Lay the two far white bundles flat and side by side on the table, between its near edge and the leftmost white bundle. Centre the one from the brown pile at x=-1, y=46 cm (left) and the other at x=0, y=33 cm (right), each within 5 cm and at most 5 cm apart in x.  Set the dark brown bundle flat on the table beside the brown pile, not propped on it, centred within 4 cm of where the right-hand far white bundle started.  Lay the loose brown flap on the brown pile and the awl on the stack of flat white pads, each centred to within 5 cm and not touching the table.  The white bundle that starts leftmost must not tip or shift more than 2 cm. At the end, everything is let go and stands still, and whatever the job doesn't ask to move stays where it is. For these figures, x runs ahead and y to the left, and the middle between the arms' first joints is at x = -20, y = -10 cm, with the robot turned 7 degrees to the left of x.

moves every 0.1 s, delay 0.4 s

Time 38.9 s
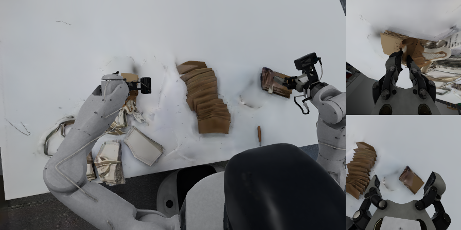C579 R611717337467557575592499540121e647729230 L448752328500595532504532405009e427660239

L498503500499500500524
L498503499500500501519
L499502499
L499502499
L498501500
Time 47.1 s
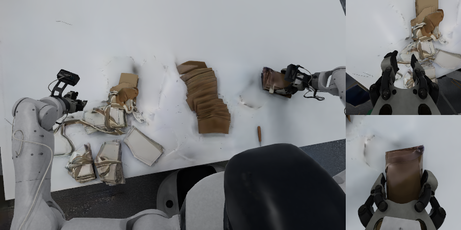C579 R621758337434571525536500593094e666678251 L407724308514590540594501466032e414659207

R500498501
R500498501
hold
hold
hold
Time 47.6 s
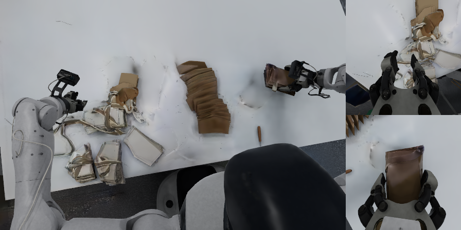C579 R621750338434571526536500593094e668676249 L407724308514590540594501466032e414659207

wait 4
R490493499
R480485498
R471481497
R468482498
R466486497
R464489496
R462493495
R461496496
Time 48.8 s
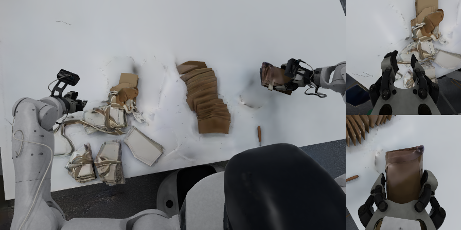C579 R613745337434570526537500593094e668675248 L407724308514590540594501466032e414659207

R461500496500497500490
R461501495
R461502494
R461502494
R461503494
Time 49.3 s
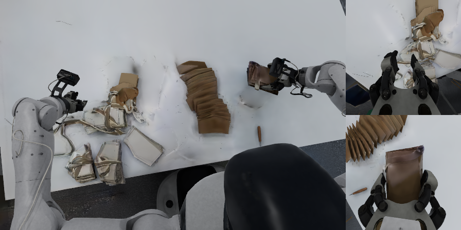C579 R596741336434570526537500593094e667674250 L407724308514590540594501466032e414659207

R461503494e489507516
R461503494e488508516
R460503494
R461503493
R461502493499497499490
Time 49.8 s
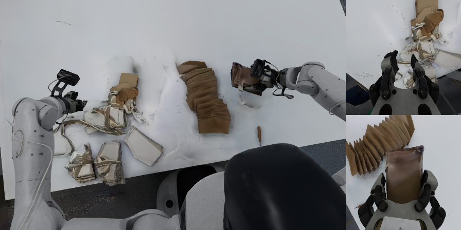C579 R578741335434570526536499593094e663673257 L407724308514590540594501466032e414659207

R461502494
R460502495
R461503494e481509517
R461503494e480511516
R461503494
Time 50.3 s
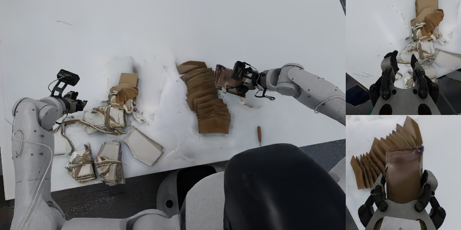C579 R559741333433570525535500594094e656675265 L407724308514590540594501466032e414659207

R461503494
R461503494
R461503494
R461502494500498500490
R461502494
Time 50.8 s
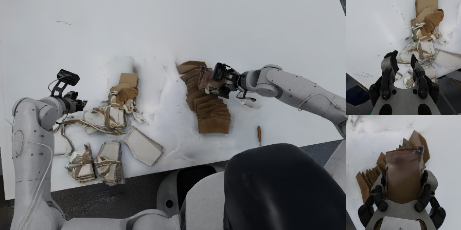C579 R541742332433571525535500594094e646677274 L407724308514590540594501466032e414659207

R461502494e472512512
R461503493e470513511
R460503493
R461503494500498500490
R460502494
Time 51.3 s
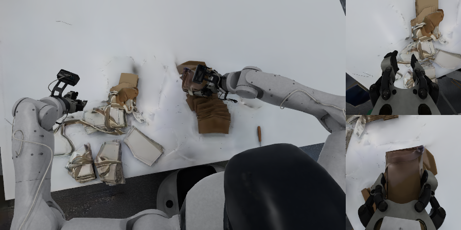C579 R523742331433570524534500594094e634679281 L407724308514590540594501466032e414659207

R461502494
R461502493
R461502493e465511503
R461503493500498499490e464512501
R460505493
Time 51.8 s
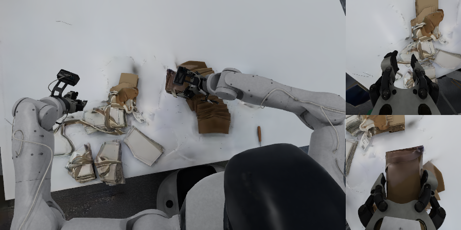C579 R505743329433570524533500594094e619683285 L407724308514590540594501466032e414659207

R463511494
R466516494
R479513494
R487516495
R491519498
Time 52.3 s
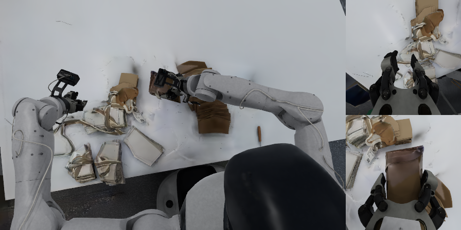C579 R487744328433571523532499595094e603686287 L407724308514590540594501466032e414659207

R493522496
R493517495
R496514497
R497512498
R499510498
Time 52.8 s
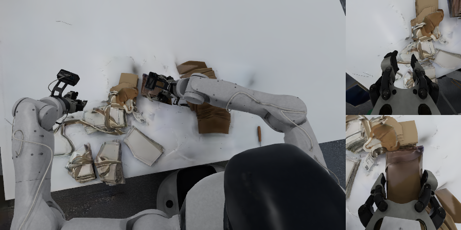C579 R478751327433570523532499595094e593690285 L407724308514590540594501466032e414659207

R499508497
R499508497e498509497
R498509498e498509497
R498508497
R498506497
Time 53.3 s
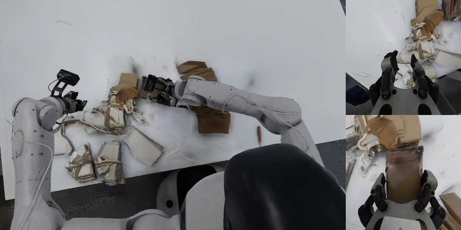C579 R477757327433571523532500595094e591693284 L407724308514590540594501466032e414659207

R498503497500499500516
R499502498500499500516
R499502498500500500514
R500502498
R500502498
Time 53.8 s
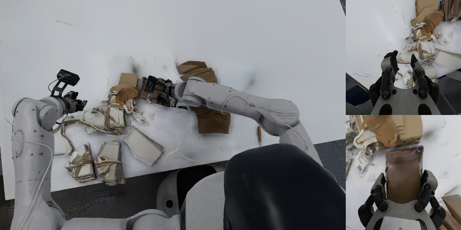C579 R477759327433571523531500595094e590695283 L407724308514590540594501466032e414659207

R500502498
hold
hold
hold
hold
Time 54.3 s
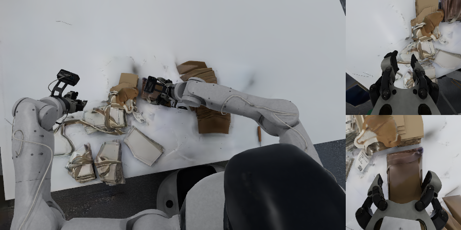C579 R477760327433570522531500595108e590695283 L407724308514590540594501466032e414659207

hold
R504487499499500498500
R509474497499500497500
R515459498499500497500
R520454497499500496500
R526465496497504494500
R529479494495507493500
R533492490494508492500e520498501
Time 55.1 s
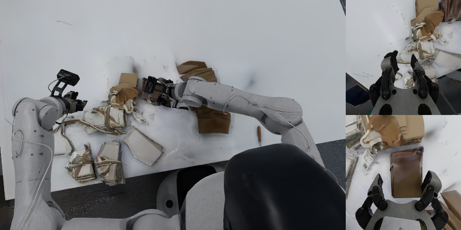C579 R479754324435573521531500595108e593692284 L407724308514590540594501466032e414659207

R534495489494509492500e520500501
R534497487493509493500
R535498488493509493500
R535497490493509492500
R535497489493509492500
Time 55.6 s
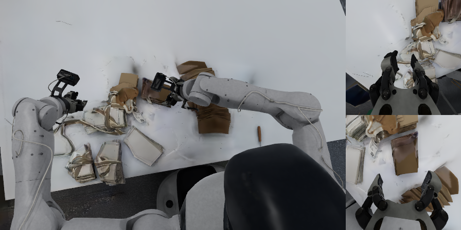C579 R493743320448583520540503591108e602685287 L407724308514590540594501466032e414659207

R534496489494509492500
R535497489494508492500
R535497488493508492500
R535498489493509492500
R535498489494509492500
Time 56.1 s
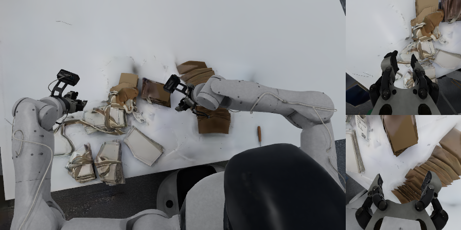C579 R511743313464592516556508583108e611683287 L407724308514590540594501466032e414659207

R535498488494509492500
R535498488493509492500
R536498489493509492500
R536499489494509492500e515477497
R535498489494509492500e515474496
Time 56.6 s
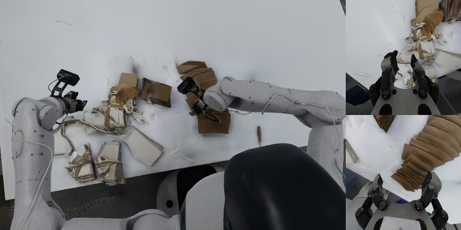C579 R528743305480598508569508572108e618679286 L407724308514590540594501466032e414659207

R537497492495509491500
R536498490494509491500
R536500488493509491500
R535501488493510492500e513483494
R535502488496510494460e520483490
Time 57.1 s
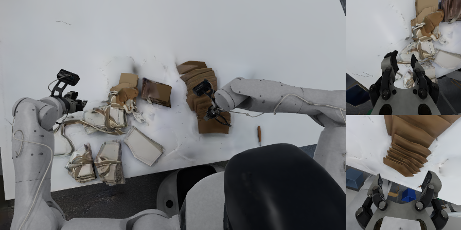C579 R546743298495600497580506559108e625671285 L407724308514590540594501466032e414659207

R536502491500510496460
R535503489502511499460
R535504488503512501460
R535505488503512502471e534478474
R535505488503512502484
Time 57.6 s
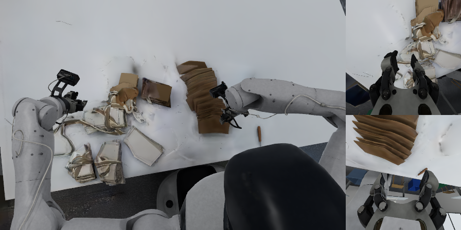C579 R563743291507599487589500545088e633665281 L407724308514590540594501466032e414659207

R538504491505512500500
R536505489505512500500e526475469
R535509489505513501500
R531512490505513501500
R519508493502508501500e512492482
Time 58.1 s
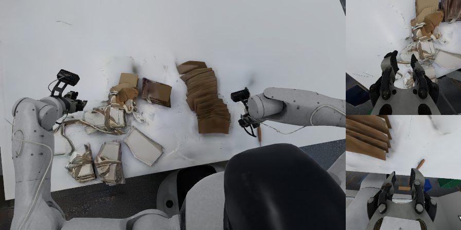C579 R579747285503599490597500526038e649659270 L407724308514590540594501466032e414659207

R513510496503504501500
R512513498506504501500
R512515493504504501500
R508510494502503501500e504500493
R505509497502502500500e500496498
